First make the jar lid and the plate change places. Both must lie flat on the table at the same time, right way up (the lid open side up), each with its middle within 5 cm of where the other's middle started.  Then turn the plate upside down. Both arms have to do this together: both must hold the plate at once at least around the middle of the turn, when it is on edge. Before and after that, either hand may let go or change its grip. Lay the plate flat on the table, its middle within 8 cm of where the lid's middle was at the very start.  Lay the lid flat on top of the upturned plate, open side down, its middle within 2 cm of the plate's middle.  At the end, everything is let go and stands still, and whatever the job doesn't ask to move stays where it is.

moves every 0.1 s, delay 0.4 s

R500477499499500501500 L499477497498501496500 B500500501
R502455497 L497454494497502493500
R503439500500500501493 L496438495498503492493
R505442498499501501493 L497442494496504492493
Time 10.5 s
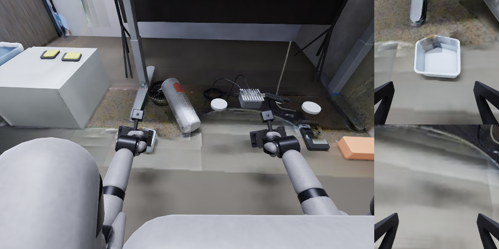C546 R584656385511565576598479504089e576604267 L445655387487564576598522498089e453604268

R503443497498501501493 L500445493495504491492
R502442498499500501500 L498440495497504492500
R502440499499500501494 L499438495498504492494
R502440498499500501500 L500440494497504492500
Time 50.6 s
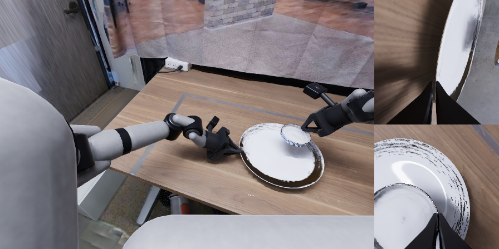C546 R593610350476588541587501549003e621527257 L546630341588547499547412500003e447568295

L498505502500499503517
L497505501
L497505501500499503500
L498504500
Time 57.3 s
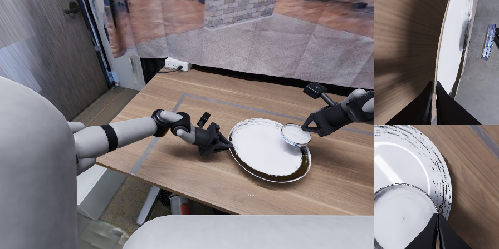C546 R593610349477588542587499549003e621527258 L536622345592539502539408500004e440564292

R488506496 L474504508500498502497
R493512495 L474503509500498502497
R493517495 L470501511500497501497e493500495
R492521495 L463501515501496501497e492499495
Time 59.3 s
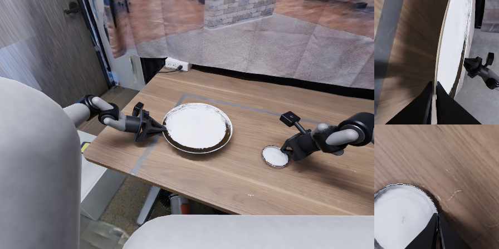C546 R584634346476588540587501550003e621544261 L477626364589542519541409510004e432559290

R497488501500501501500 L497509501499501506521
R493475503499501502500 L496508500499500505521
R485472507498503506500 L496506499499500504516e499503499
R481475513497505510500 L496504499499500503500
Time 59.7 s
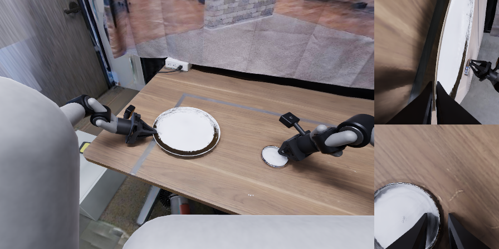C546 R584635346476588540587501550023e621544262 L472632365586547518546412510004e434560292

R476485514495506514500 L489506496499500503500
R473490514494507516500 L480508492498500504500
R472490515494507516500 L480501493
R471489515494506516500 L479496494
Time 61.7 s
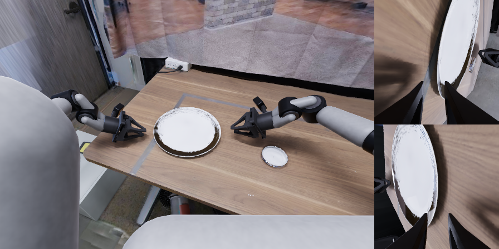C546 R541626363423559524560580497023e604565282 L462630362584552516551415513023e431556290

R491499500497500505500
R491499500497499505500e494497506
R491500500497500505500e494497507
R493498500498500503500
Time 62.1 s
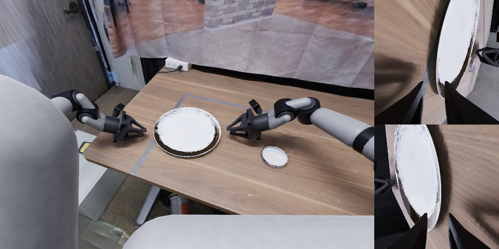C546 R538627363420556521555583492023e601566285 L462629363584551518550414512023e431556291

R494495501
R498496501
R498497500
R498497500
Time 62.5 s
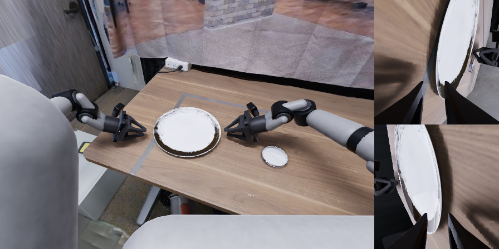C546 R535628363417553519551585489023e600567286 L462629363584552518550414512023e431555291

R498497500
R499497501
R499498500
hold
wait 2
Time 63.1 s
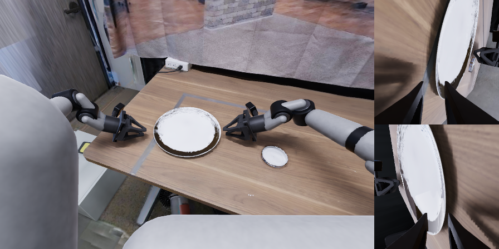C546 R535628363417552519551585488023e599567286 L462629363584551518550414512023e432555291

R499506500 L505505501501501500500
R499513500500499500500 L511511502
R496514501 L517512502
R494510501 L517511501
R494506501 L509510500
R495505502 L506509499
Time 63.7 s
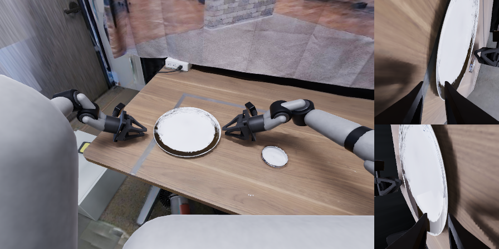C546 R534629363416551519550586489023e598567287 L463630364584551518550414510023e432556292

R495505502 L505508499
R495504501 L505508498
R496504501 L505507498
R496505502 L505507498
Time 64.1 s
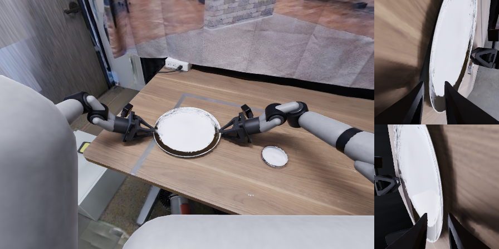C546 R531631364416551518550586489023e596569288 L469631365585549518548413509023e434558293

R494505502 L506506499
R497504502 L505505498
R499504501 L504505498
R500504501 L502505498
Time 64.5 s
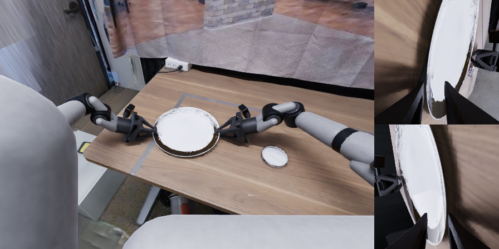C546 R528631364415550518549587489023e594570289 L471632366585550518549413510023e435558293

R500503501 L501505498
R500503501 L501505497
R501503501500500499492 L500505497499500502492
R501503501500500499492 L499505497499501502492
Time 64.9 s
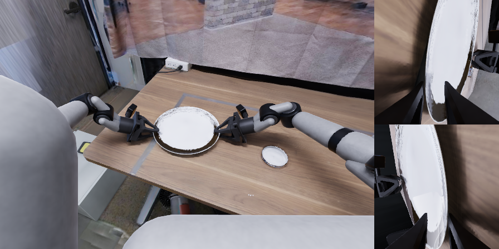C546 R527631364415550518549587489023e593570289 L473632366585550518549413510023e435559293

R502502501500501498488 L499504498499500502487
R502501501500501499490 L500501499500500501490
R501501500501500499492 L499500500500500500493
R500500500501500500495 L499500499500500500495
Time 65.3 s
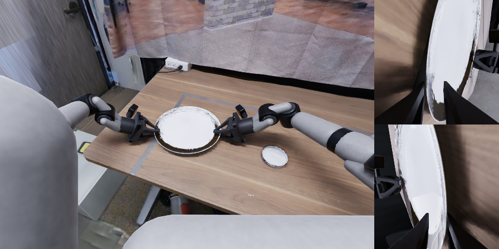C546 R527632364416551518549586489015e593570290 L473633366584551517550414510015e435559293

R500500500500500500495 L499499499500500500495
R501500500500500500495 L500499500500500500495
hold
hold
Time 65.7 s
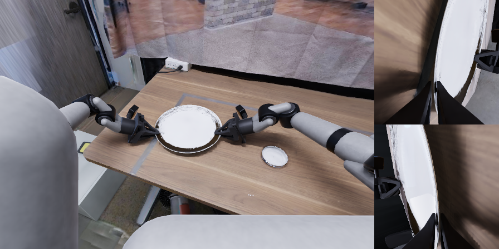C546 R527633364416551518550586489006e593570290 L473634366584552517551414510006e435559293

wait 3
R501491497502500503495 L500490497502500496495
R501483493504501507495 L500482493504500492495
R502472492508501508495 L499471492508500491495
R503465492511500508495 L500465491511500491495
R504459493516500505514 L500461492516500495514
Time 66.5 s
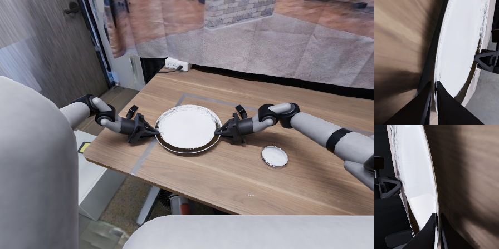C546 R527632364415550518549587490006e595570288 L473633365585550518549414510006e433559291

R504458494519500502496 L500461493519500498496
R504464493519500501494 L499468492519499500495
R506471494519500501495 L498474492519499500500
R506476493519500501500 L497479492518499501500
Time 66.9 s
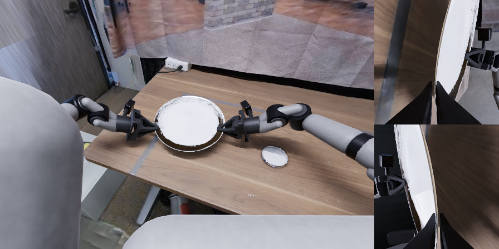C546 R528619361411539526541591505006e603568281 L475619363590537524540408494005e424555283

R505476494520500500500 L498479493519499500500
R505474495520500500514e513494481 L498478494519499501496e489488479
R506473495519500500496e512494482 L499476494519500500497
R505472495519500501494 L497477494519500501497
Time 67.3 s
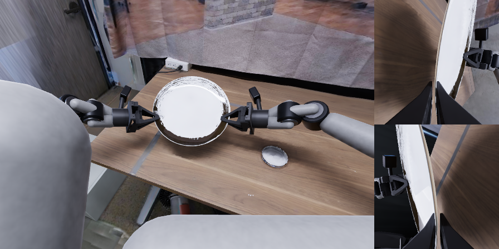C546 R529606359411529535540586531005e612563272 L477606361590528534539414468004e416547272

R503472493519499501500 L499475494520500501497
R503473494519499501500 L499477496520500501497
R503476495519499500500 L500479496520500500497
R503483495519500500496 L501486495520500500497
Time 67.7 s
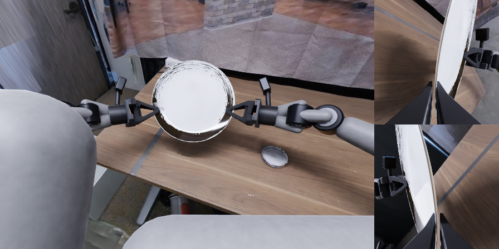C546 R532595358412518543541573554004e617560266 L478595359590517541539426445004e412542265

R503488495519500501514 L501491495519500500497
R504492496519500501496 L501494496519500500497
R504491496519499501494 L501493497519500500497
R503490496519499501500 L504492497520501500497
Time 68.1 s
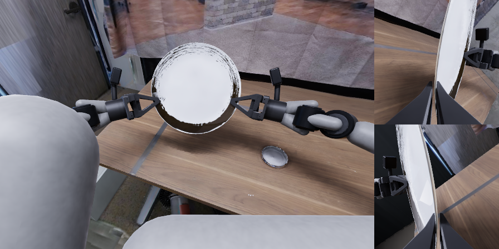C546 R533585357411506546542554573004e619558261 L480585358590504544539446426004e411540262

R503489498520499501500 L504493497520501500497
R502490498520499501500 L503494498520501500497
R503491498519499501497 L504495498520500500497
R503491498519500502497 L504495498520500500497
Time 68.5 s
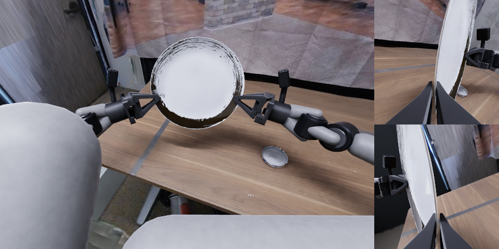C546 R535582355411493546542531585004e619562258 L481582356589492544539468414004e411544261

R503492498520500502497 L504496498520500500497
R503492499520499502497 L504497499519500500497
R503492499520499501497 L504498499519500500497
R502492499520499501497 L504497500520501500497
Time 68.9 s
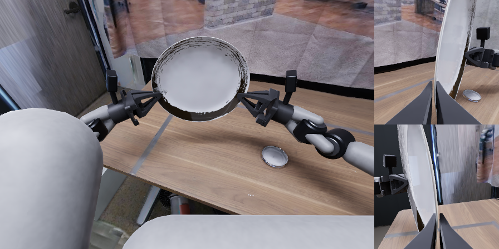C546 R537579355411481541541505591004e617569257 L482579356589479539539495408004e412552263

R502494499520500502497 L504498500520501500497
R503495499520499502497 L504500499520500500497
R503495499520499502497 L504500499520500500497e519534505
R503495499520500501497 L504500499520500500497e522534507
